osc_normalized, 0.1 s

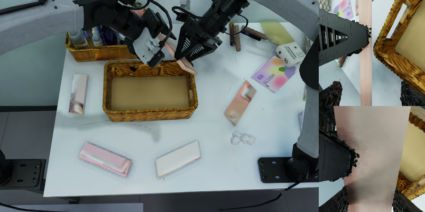R 267 -85 169, -40 58 -71, 30 -64 -70, 48. L 301 -35 172, 4 -72 -69, -39 63 -67, 63. Camera -120 5 716, 41 -4 -91, -2 -100 3

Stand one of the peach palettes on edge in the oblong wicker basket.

[0.000, 0.000, 0.000, 0.000, 0.000, 0.000, 0.11, 0.002, 0.000, -0.001, 0.000, 0.000, 0.000, -0.32]
